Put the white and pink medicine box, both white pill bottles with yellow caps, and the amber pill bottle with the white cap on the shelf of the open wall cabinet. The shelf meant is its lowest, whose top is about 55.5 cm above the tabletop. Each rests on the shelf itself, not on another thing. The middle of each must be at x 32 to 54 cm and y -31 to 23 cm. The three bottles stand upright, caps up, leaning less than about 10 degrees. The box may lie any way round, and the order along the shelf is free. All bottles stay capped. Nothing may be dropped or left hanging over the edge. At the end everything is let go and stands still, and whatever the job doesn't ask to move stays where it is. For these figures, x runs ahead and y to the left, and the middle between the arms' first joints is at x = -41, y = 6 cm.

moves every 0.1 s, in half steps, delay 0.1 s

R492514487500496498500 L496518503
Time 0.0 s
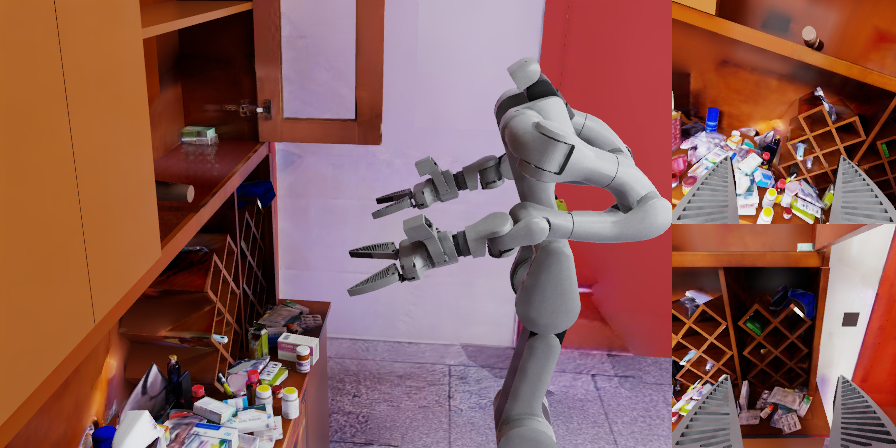C519 R529672764408537514515500599119e685629720 L508665635407533515505470595119e672629624

R482530476500492498500 L491536505496500501500
R469554456501486496489 L484564513492500501492e481524450
R459568441501482496490 L480582515492500501492e473534439
R449582429501478496486 L477604524490502499489
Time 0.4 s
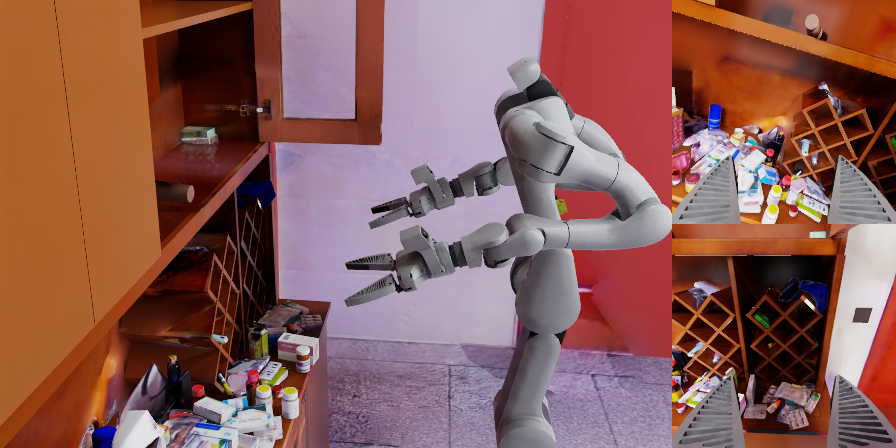C519 R525679758408539508509499600110e683634723 L506675636407533513504474596113e670633621

R444592423501476494491 L471616522488500502493
R442596420501474494485 L467620521488500502488
R440594420503474493491 L467620521488500502493e441562482
R438594422503476493486 L465620521488500502489e435562483
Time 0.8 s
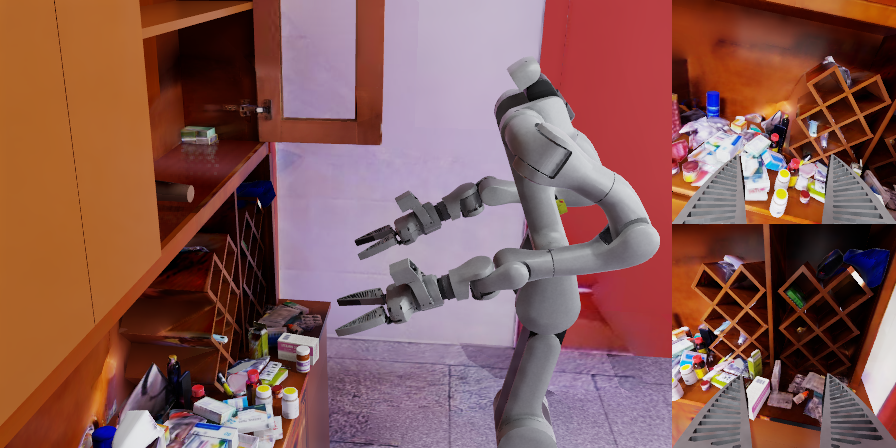C519 R515699742410544493492499600090e674647730 L501698640407534510504481598097e661643618

R438594422501476494491 L465620523486500502493
R438594424501476496486 L465620523488500502488
R436594424503474495491 L465620523488500502493
R436590424503474495486 L465618521488498502489
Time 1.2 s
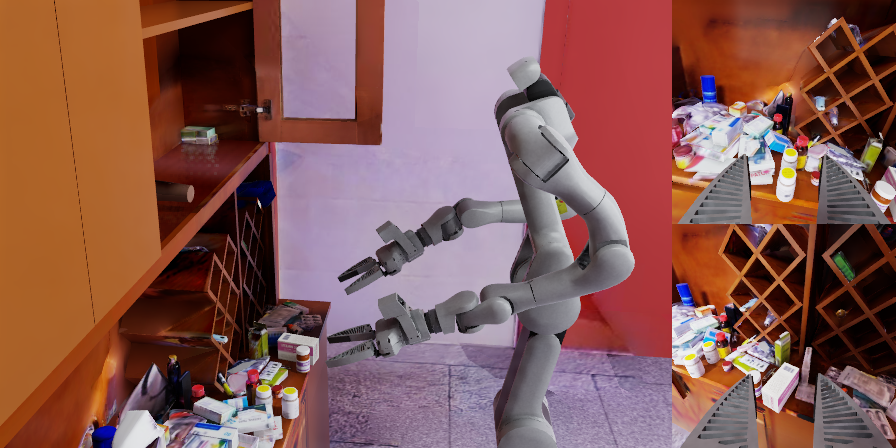C519 R503722724416549477473500596067e658659736 L495727644407535507504491600080e646656618

R435588427503476495491 L463614524490498503493
R442576436501480496489 L467598523492500503491e408546505
R448566447502482498494 L469582521492500501500e411538501
R460546461502486500494 L475556512492500501500
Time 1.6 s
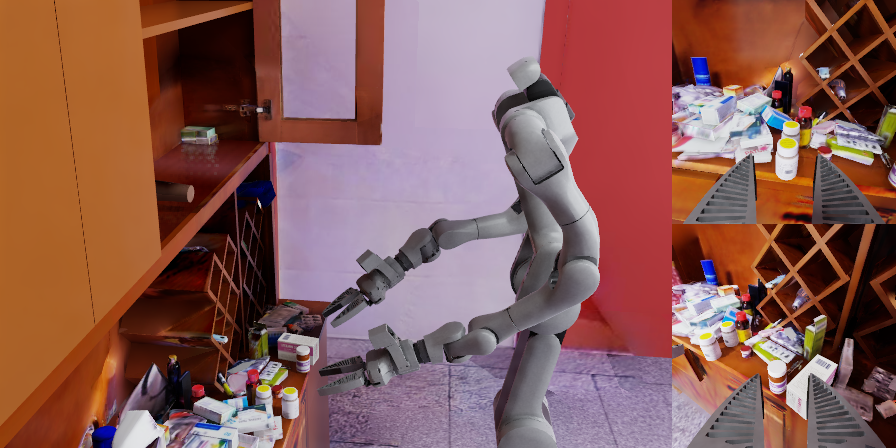C519 R494737711422552466461501592052e644666739 L490746648406535504503497600069e633664620

R470530472502490500500 L481538509494500503500
R482512486 L489518506
R491500495 L493504505
R497496496 L497496505
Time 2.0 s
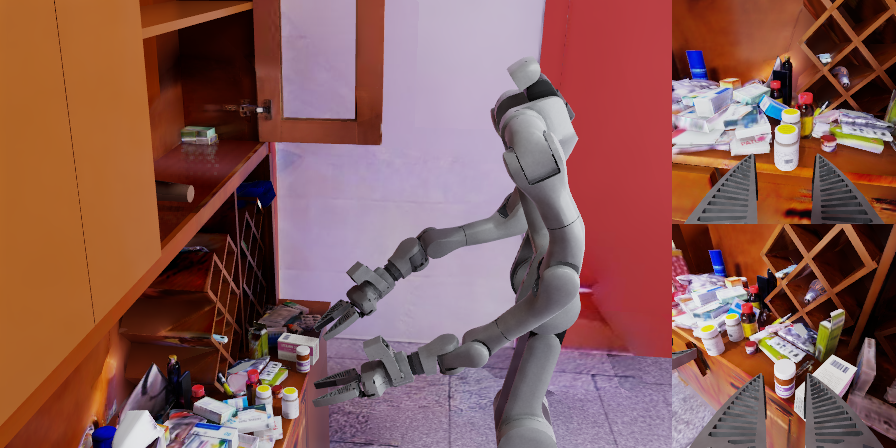C519 R490743707424553462456500590048e636669740 L487754649406534502502500600068e623667621

R499498496 L499498504
R499498496
R499498496
R499498496
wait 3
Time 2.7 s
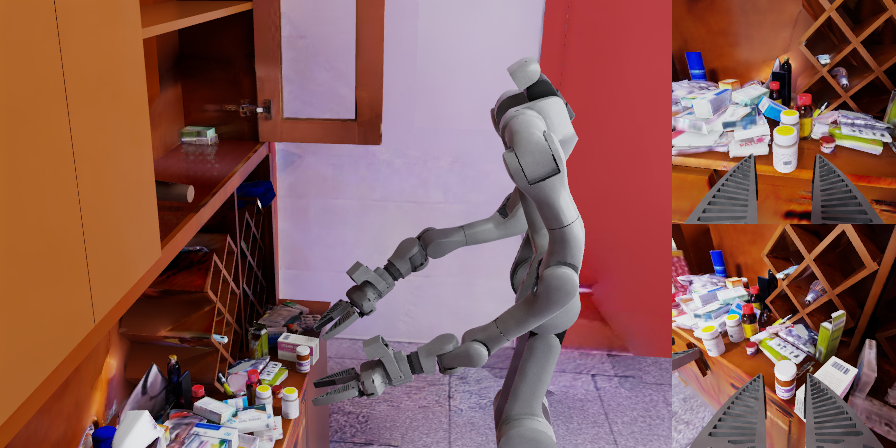C519 R490743707424553462455500589048e634669740 L487753649406534502503500600068e622667620

hold
R490514497501496496500 L492506499500504500500
R479528493505492491500 L482512499500508500500
R471534496507492491500 L469518494500510500500
R469530496505492491500 L460522490500512500500
R473524496503496495500 L460518492500508500500
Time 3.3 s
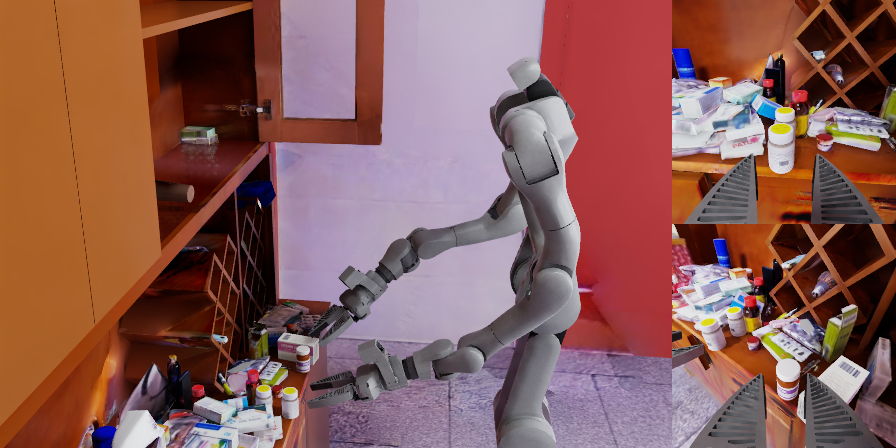C519 R485749704430558459450501587048e627670740 L483757650407534509510500599068e617668619

R473516496 L462512491
R476512491 L463510495
R475510492 L463508495
R475510492 L463506497
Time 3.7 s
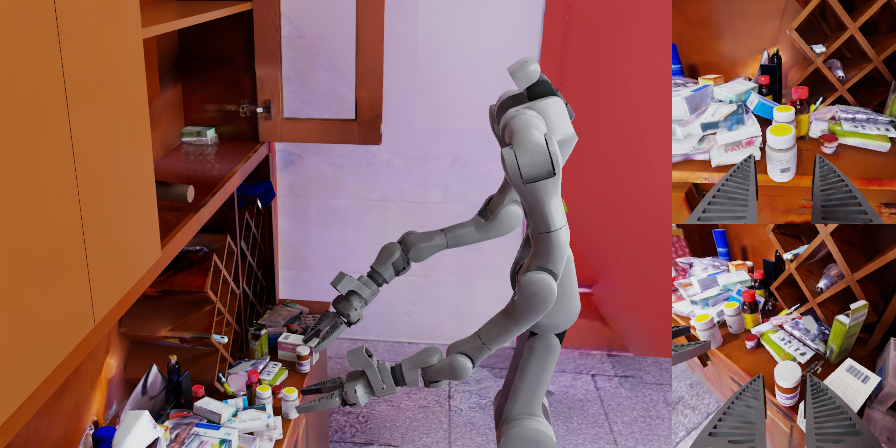C519 R481752702430559459449500586048e621670739 L476760650407535510511501599068e608669618

R475510492 L465506497
R477510493 L469506496
R477510493 L475504496
R486506498500500500479 L485502494500500500463
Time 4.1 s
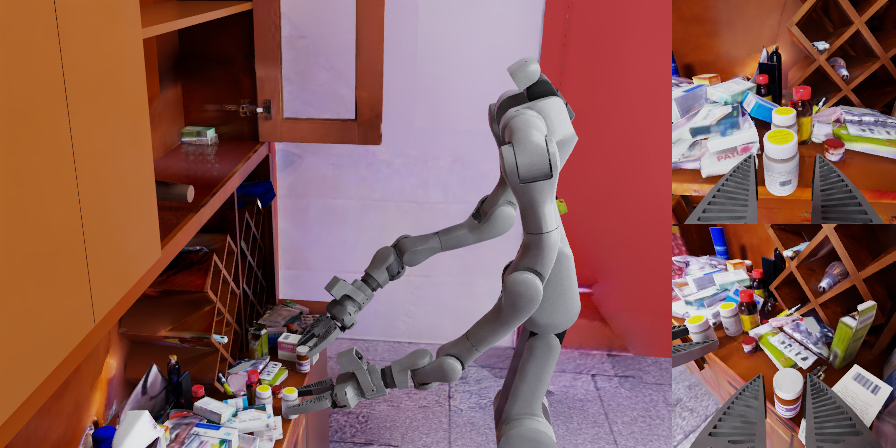C519 R477754700430559459449500586048e617670738 L471761651407534510511501599068e602670619

R492502501500500500479 L493500495500500500463
R498500502500500500491 L497500494502500500481
R500500502500500500492 L499502494502500500491
R500500502500500500492 L499502492500500500491
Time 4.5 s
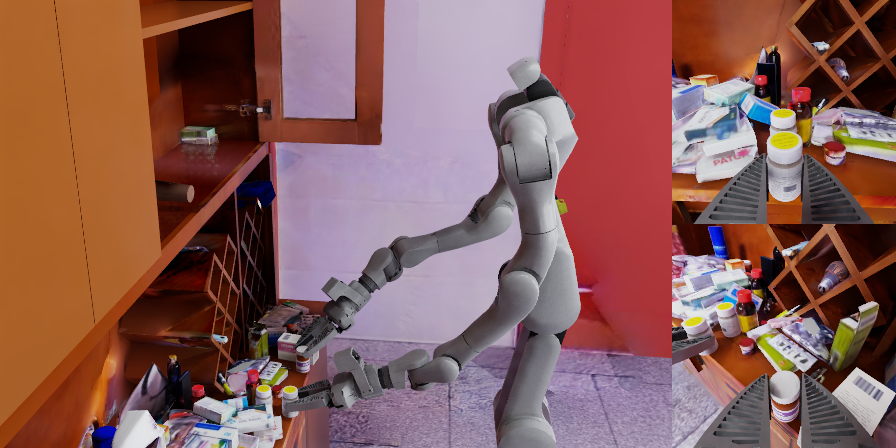C519 R476754700430559459449500586036e615670738 L470761651407534511512500599040e601670619

L499502492500500500491
R502486502 L501486494
R503472504 L503472495
R507460503 L508458497
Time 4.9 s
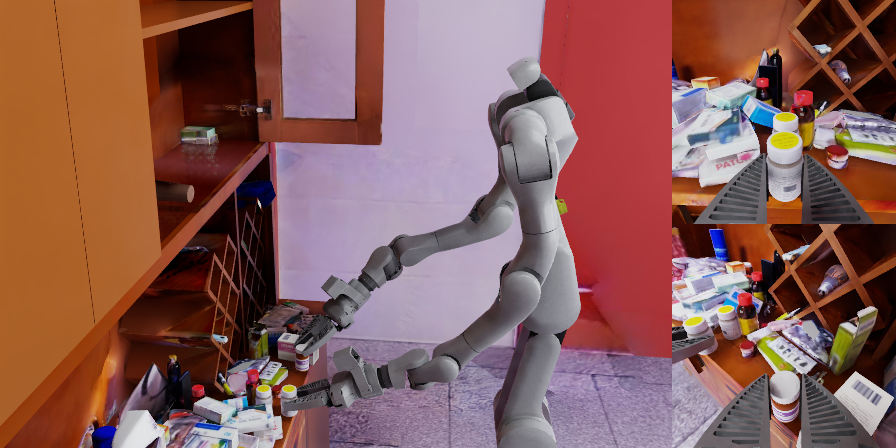C519 R476752700430558459449500586036e616670738 L469759650407534511512500599040e603670619

R507454507 L508452499
R505448505 L508448499
R505448507 L508448499
R505470505 L508470499
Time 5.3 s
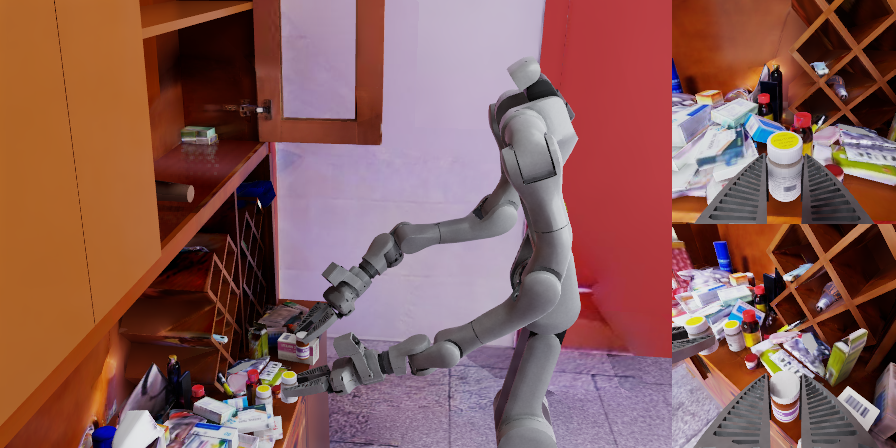C519 R476741700430558458449500586036e618670739 L470748650407534511512500599040e613669617

R505494507 L506492499
R505506507 L502502500
R503506506 L500502500
R503506506
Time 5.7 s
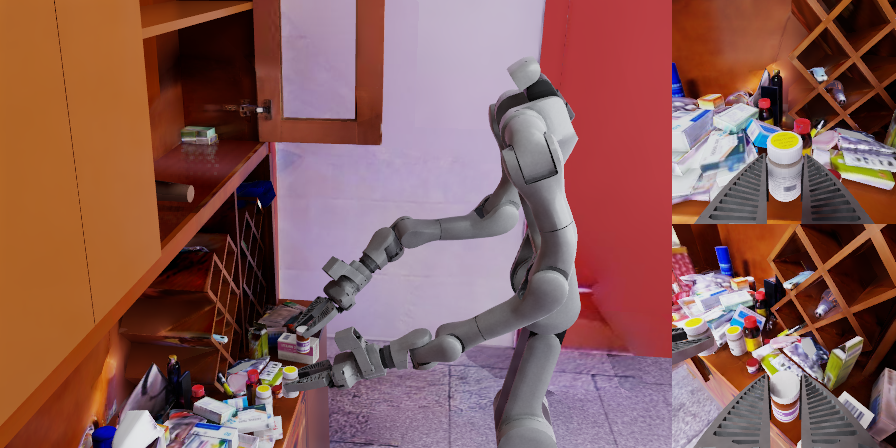C519 R476738700430558459449500586036e619670739 L470746650407534511512500599040e616668616

R503506506
R503504504
R502504502
hold
hold
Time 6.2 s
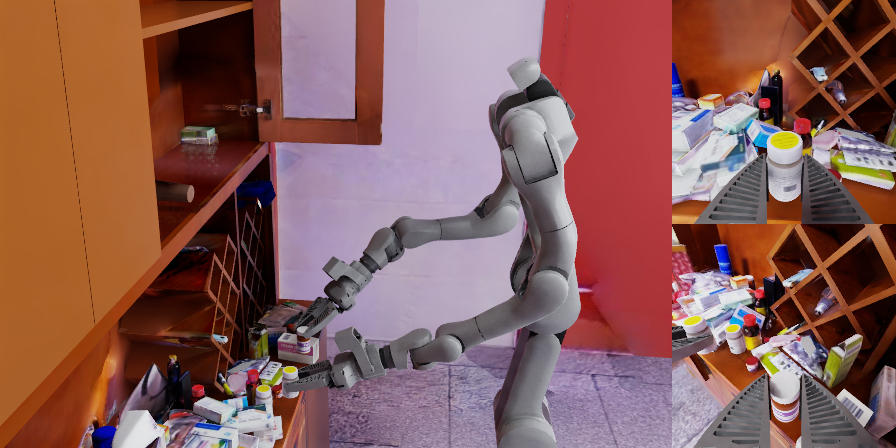C519 R477739700430559459449500586036e620670739 L471746650407534511512500599040e616668616

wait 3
R498480512500504502490 L497480507500502502490
R495462523498508502490 L494460515500504502490
R494434539499512504490 L492428527501510504490
R493414550497516505490 L491408538501514506490
R493392560497518507490 L490388542501516506490
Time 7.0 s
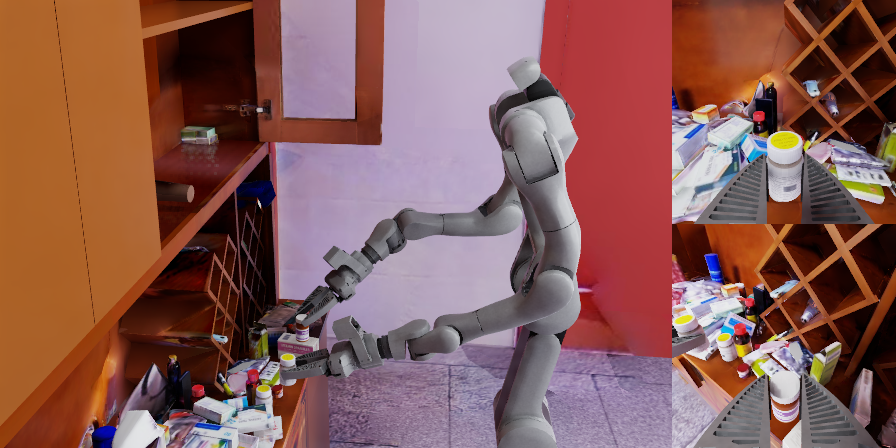C519 R476730707427557463455499589036e622670739 L469736653406532515516500599040e619667614

R493382564495520509490 L489376548503518506490
R491376566495522509490 L489368550503520508490
R491378566495522507490 L487368550503520508490
R491372564495520509490 L487368548503518508490
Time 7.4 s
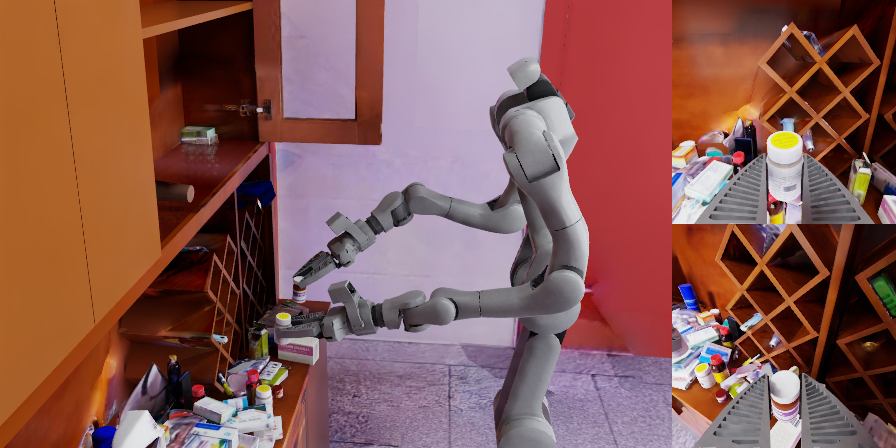C519 R474707722419553474469499595036e625670738 L466711662408527528529500596040e622665610

R489368562495520509490 L486366544501518508490
R488364554496518513490 L486364541501518508490
R487358550496516515490 L485360539503518510490
R489356548497512521490 L487358536504512512490
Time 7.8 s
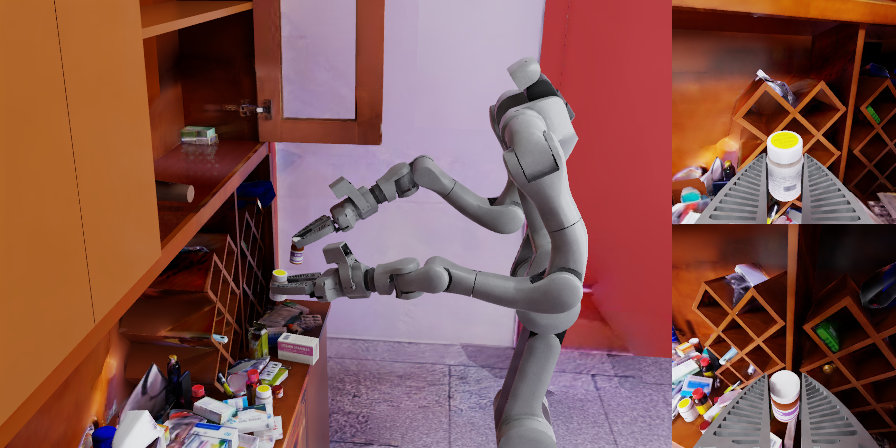C519 R472679735412546485483500599036e620670736 L463682672412522541542500591040e618665606

R488352544498508527490 L489356532504506512490
R493354533496506527490 L491354532506504511490
R493352523496504527490 L492354529508504511490
R493352521496504527490 L492354527508504513490
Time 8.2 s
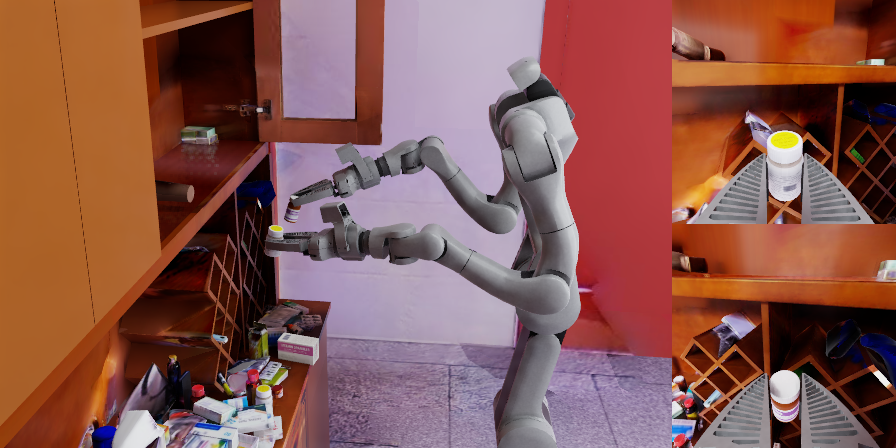C519 R471654744406532490489499599036e615670735 L461658677412515545545501589040e612666606

R493350521496504527490 L490352526508504513490
R481352523496504529490 L476356532508504513490e410512537
R471352524496504531490 L463358536508504515490
R447368524497504523490 L439376541503502510490
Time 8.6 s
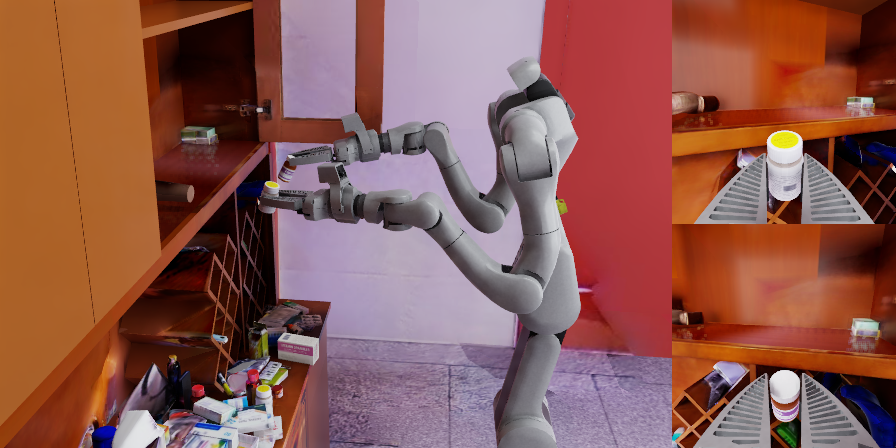C519 R468627750401514493493499600036e604669735 L458632683412506548548500588040e597668611

R425384523496506513490 L424396544500500502490
R400414523497506496490 L405424544497496492490
R435448510500502488490 L437454525497496494490
R430456506500502476490e351374380 L433462528495496495490
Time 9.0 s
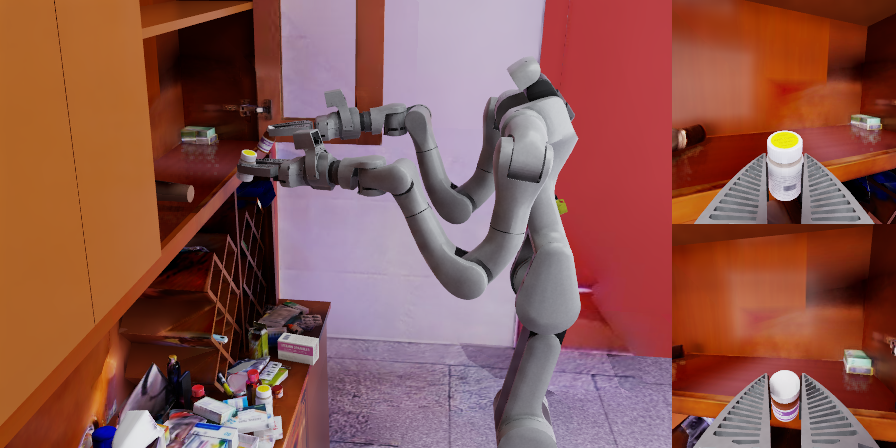C519 R453609757401510498498500600036e580660734 L443615692412508548548500588040e567662622

R405472498497502466490e341342380 L408484536494494489490
R365478491497502454490e319302399 L389484545494494487490
R337478477496502448490e317274422 L387490545494494487490
R317476468498500446490e326250445 L387494545492496489490
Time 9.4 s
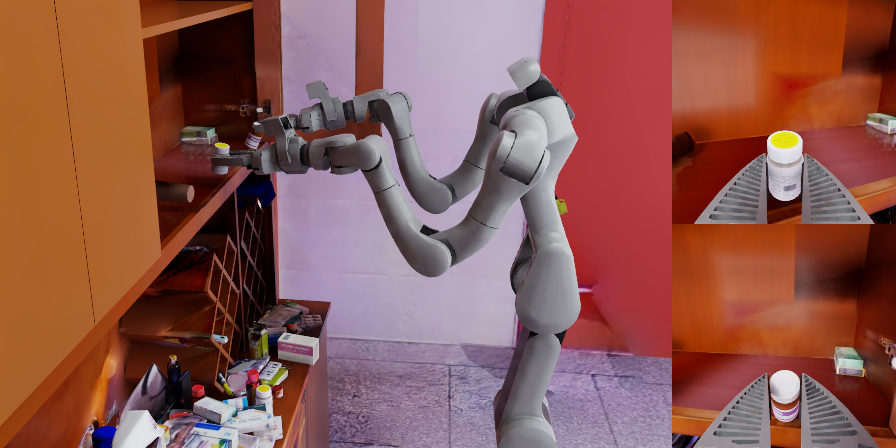C519 R442611763402521502502500600036e566648727 L425615698412517544545499590040e551653629

R320468460498498448490e352244467 L397494543492496489490
R334464460502498455490e387248484 L403490539495494491490
R382464467503498467490e429294496 L428490533497496492490
R423466473502498475490e460340502 L449494524497498492490
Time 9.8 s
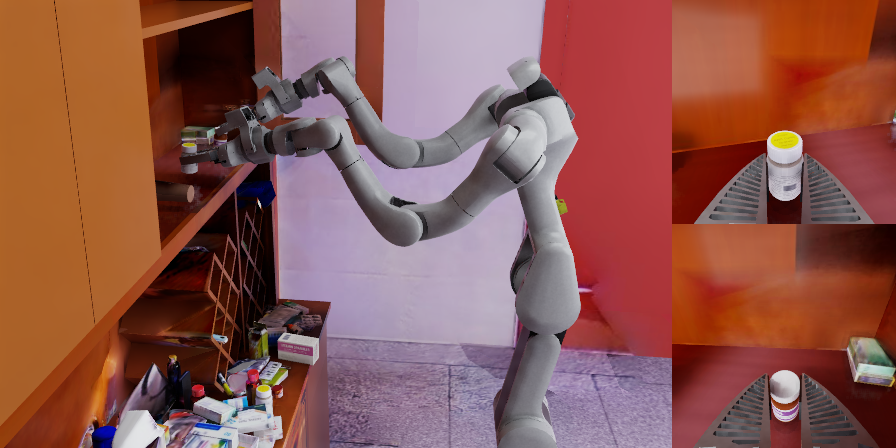C519 R413613763414552505506501600035e544613722 L404617707413528540542500591040e536637637

R456472478501496490490 L464500513497498494490
R471488492 L471502508
R475504496502498498490 L477508507498498498490e487480494
R477508493 L479514505e487480492
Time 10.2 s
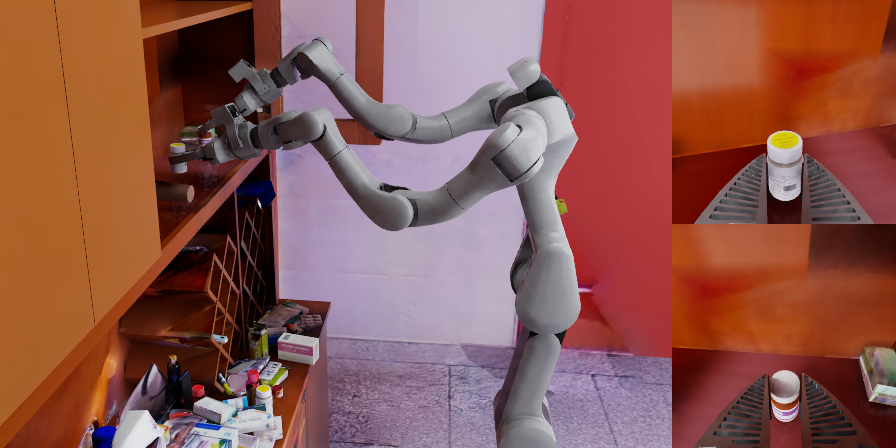C519 R407612761418556504505500600035e540596723 L399618709413531539541499591040e532631639

R481508495499498496490 L482516503497500496490
R483512494 L486520502497500496490
R489502496 L493510505
R495496497 L499502506
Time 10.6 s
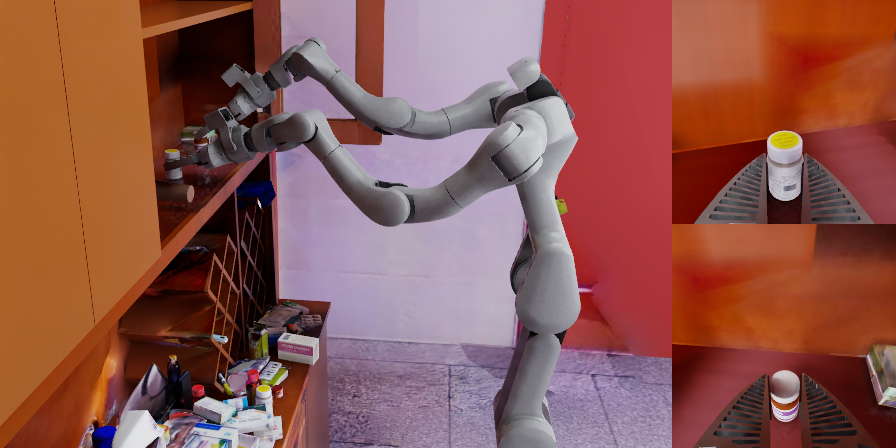C519 R404616761419559504505500600035e539592724 L396622709414534538540500591040e530628638

R497496494 L501500504
R497496496 L501500504
R497496496 L503500504
R497496496 L503500504
R499496496 L501500504
hold
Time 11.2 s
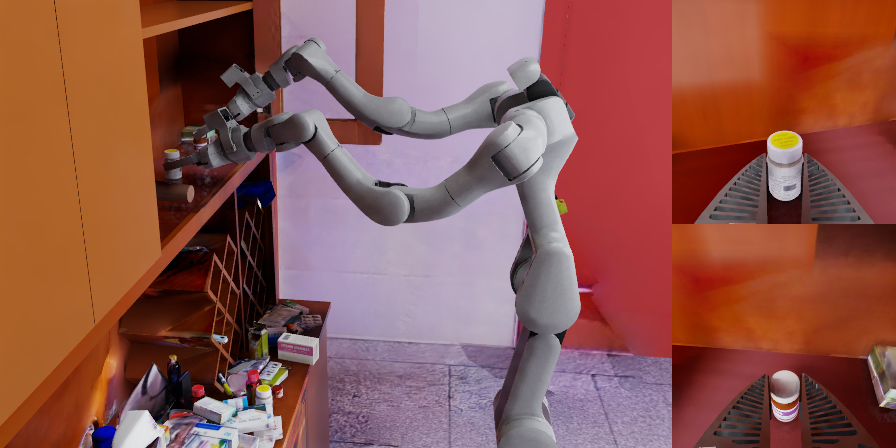C519 R404616761419558503504500600035e539591724 L396622710414534538541500591040e530628638

hold
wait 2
R500500498500500498522 L500500502500500500522
R500500500500500498522 L500500500500500500522
R500500502500500500516 L500500500500500500516
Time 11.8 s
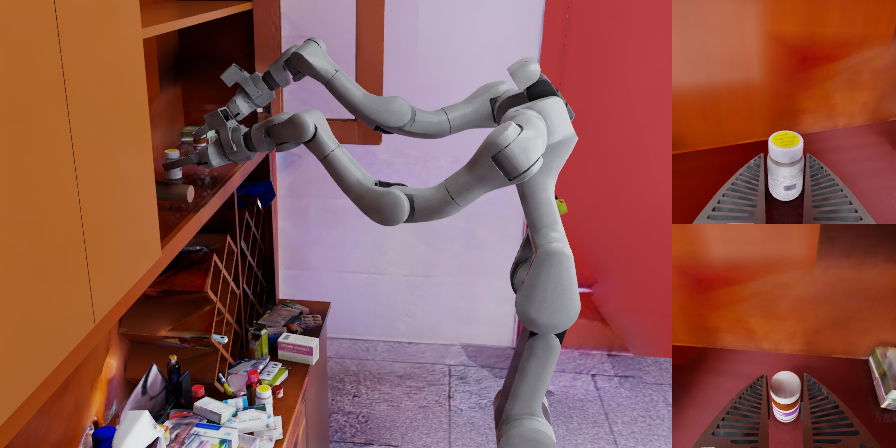C519 R403615760419559503504500600046e539591724 L396622710414534538541500591051e530628638

R501502504
R500504502
hold
hold
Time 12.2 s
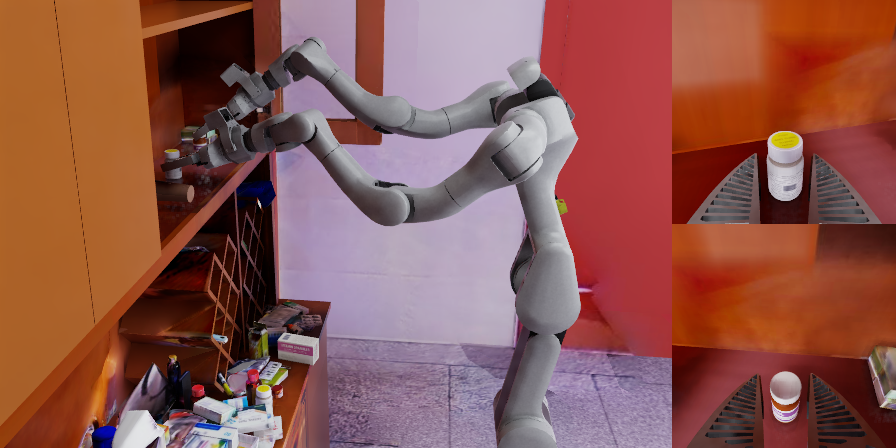C519 R403615760419559503504500600055e539592724 L396622710414534538541500591060e531628638

R520496499501500506500 L517494493503500504500
R540492498502500512500 L532488485503500510500
R568506498500502516500 L555488474506500515500
R587512497499502518500 L572492465507500517500
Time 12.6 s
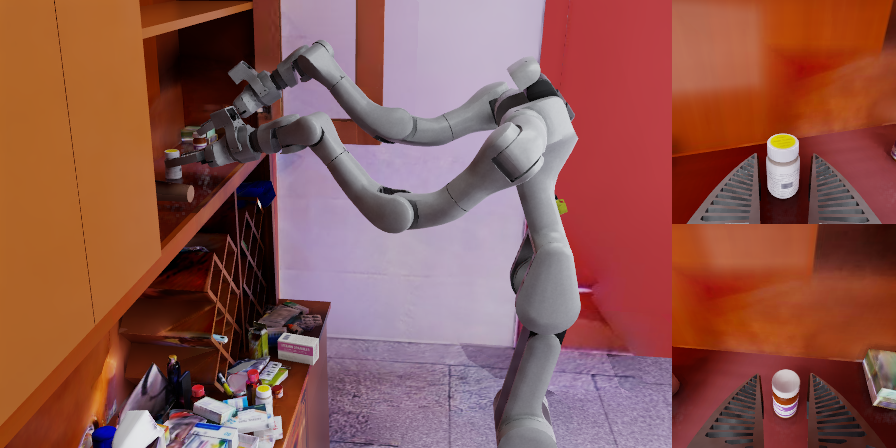C519 R409611760415553503504499600055e542602722 L400619709413528539541500591060e534634636

R600518495498500525500 L585496461506502515500
R607520498498496531500 L593496460506504513500
R623522496499494533505e603656485 L607500456506504511500
R636520488499494535505e625646482 L618502448506504511500
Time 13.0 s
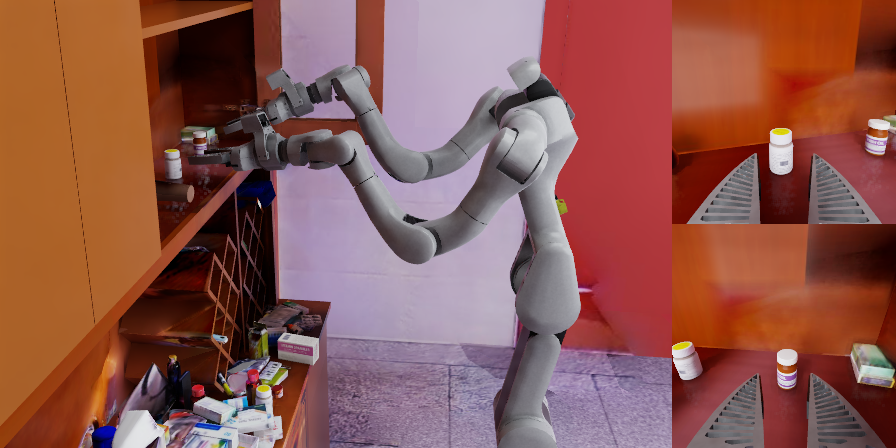C519 R431610758405531500501501600057e558633716 L420615701411514543543500590060e550651628

R642530487499494536505 L622508448506506511500
R642540487501496536500 L621512446506506511500
R630568479500496526500e700582444 L615530445506506513500
R620594476498498516500e711564467 L609552444506508513500
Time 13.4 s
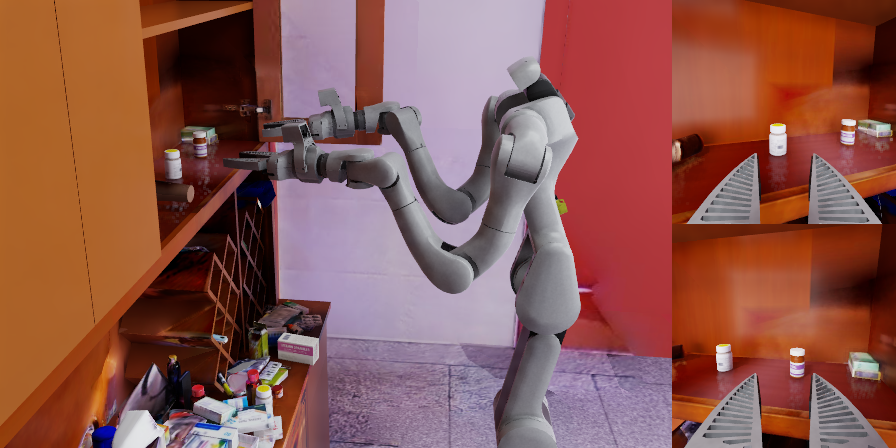C519 R454612753400507495495500600061e583652709 L440614692412505547547500588060e568662619

R595624472499502496505 L587590443500498500500
R552592484502504488505 L545572465497496492500
R519540493501502492500e535506503 L514532484497496494500
R505506505e507506509 L501504494
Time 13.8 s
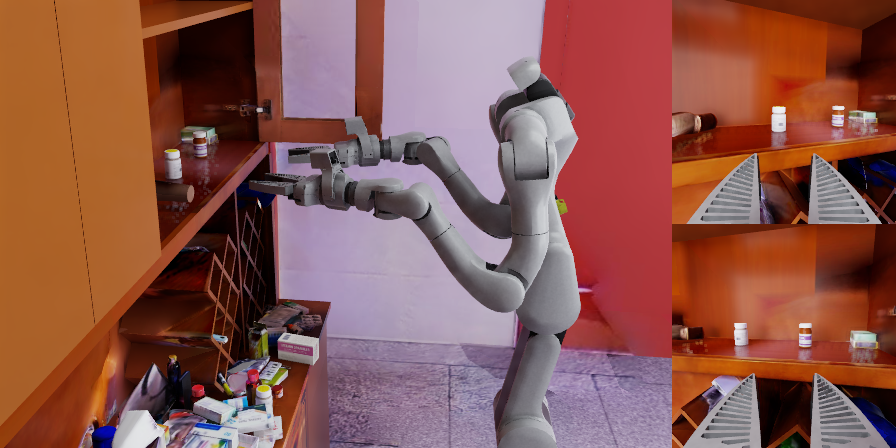C519 R469628749400507496496500600065e611659704 L454626684412503547547500588060e591667610

hold
L499502496e501498490
L499502494e501498490
hold
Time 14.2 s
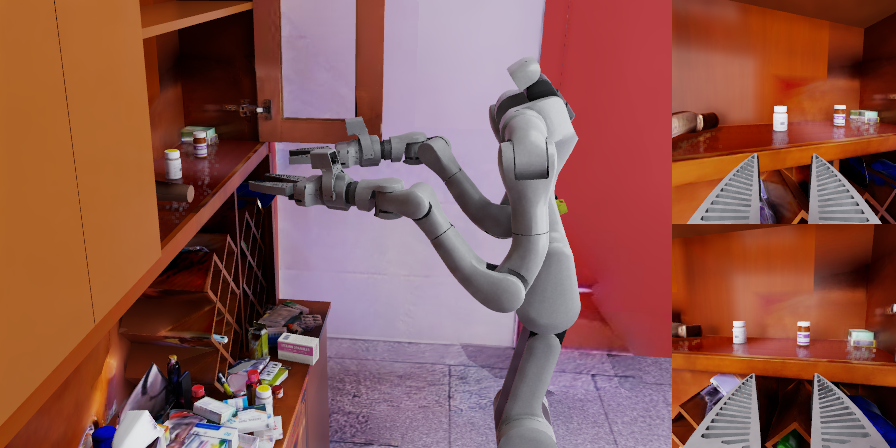C519 R469628749400507496496500600065e612660705 L454626684412503547547500588060e591667610

hold
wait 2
Re495488482
hold
hold
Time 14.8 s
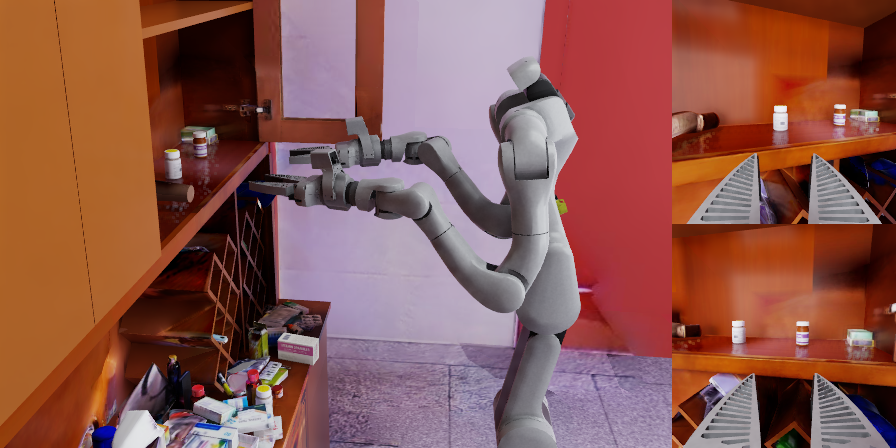C519 R469628749400507496496500600065e612659704 L454626684412504546547500589060e591667609

hold
hold
Re505514521
Re513528547
Re515536562
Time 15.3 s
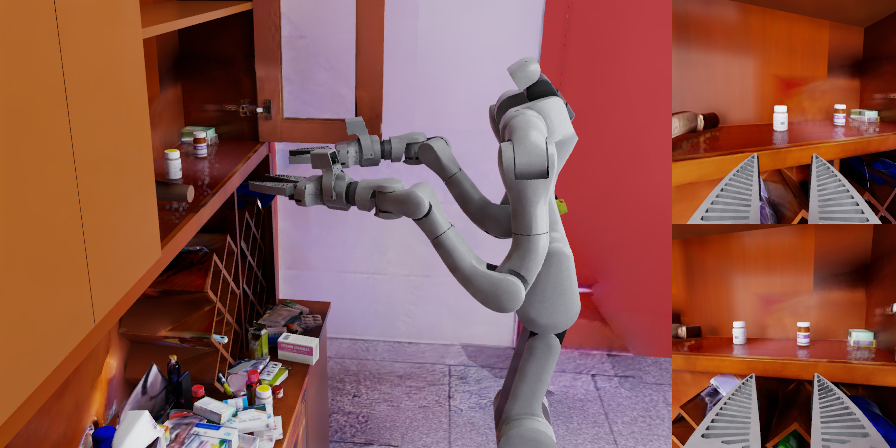C519 R469628749400507496496500600065e612660705 L454626684412504546547500589060e591667609

Re516534568
Re515534577
Re517534586
R500504498e518530592
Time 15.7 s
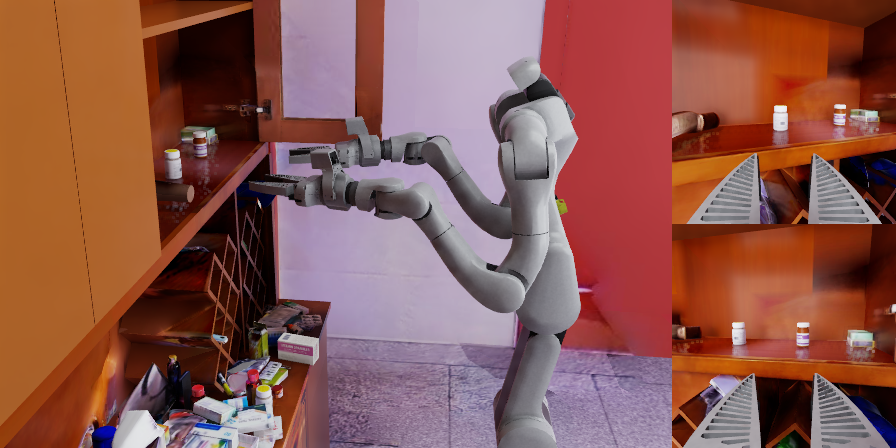C519 R469628749400506496496500600065e614665716 L454626684412504546547500589060e591667609

R500506498e516526597
R502506498e517522599
R502506498e517516601
R501506496e518512607
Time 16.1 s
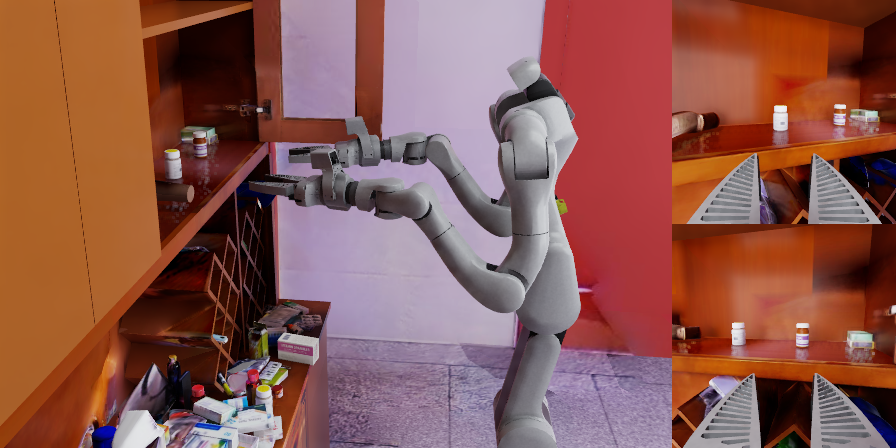C519 R469627749400506496496500600065e617669729 L454626684412504546547500589060e591667609

R502506498e519508614
R502506500e520502620
R502506500e520496622
R502508500e520490622
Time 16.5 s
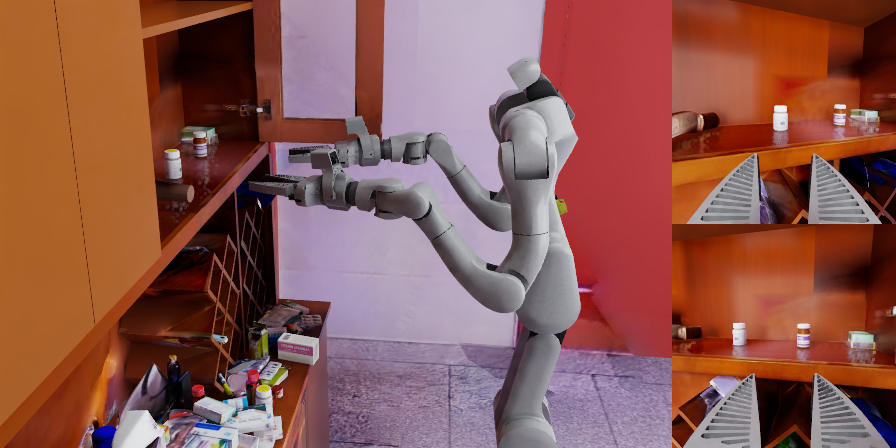C519 R469627748400506496496499600065e619670743 L454626684412504546547500589060e591667609

R502508502e514494567
R503508504e512490569
R502506500e506496525
R502504502e507494537
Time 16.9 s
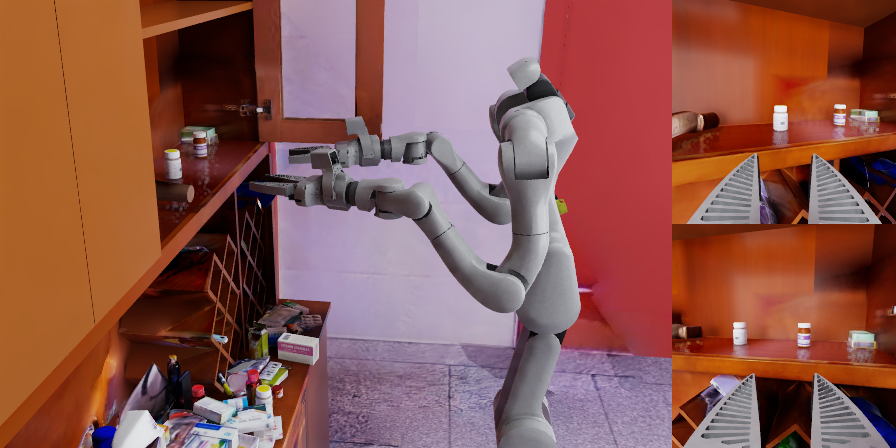C519 R469628749400506496496499600065e620670751 L454626684412504546547500589060e591667609

R502504498e503500506
Re506496527
Re501500496
Re505496519
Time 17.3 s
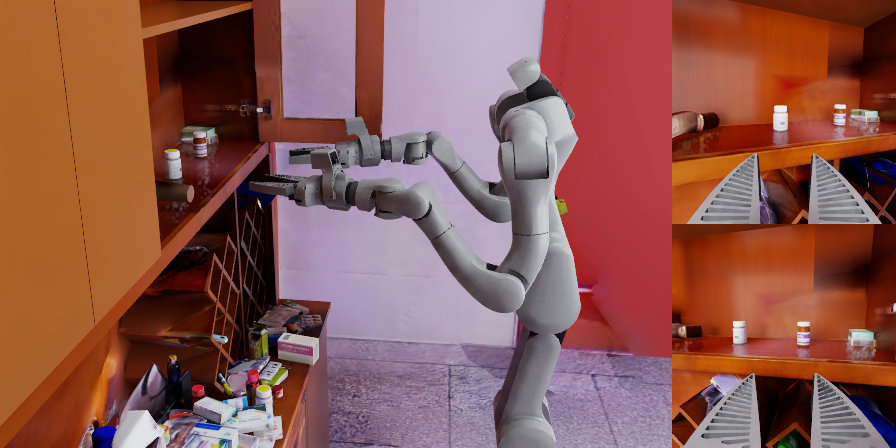C519 R469628749400507496496499600065e620670753 L454626684412504546547500589060e591667609

Re500502488
Re504498514
Re500502488
Re504498514
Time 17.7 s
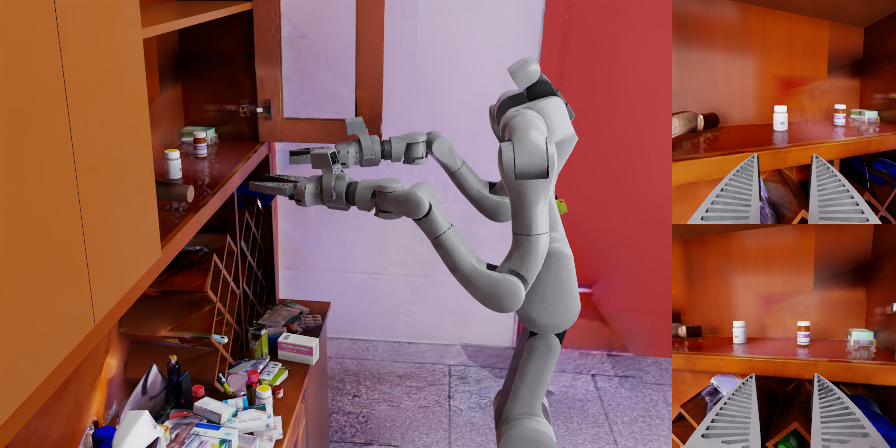C519 R469628749400507496496499600065e620669754 L454626684412504546547500589060e591667609

Re500502486
Re504498514
Re500502486
Re504498514
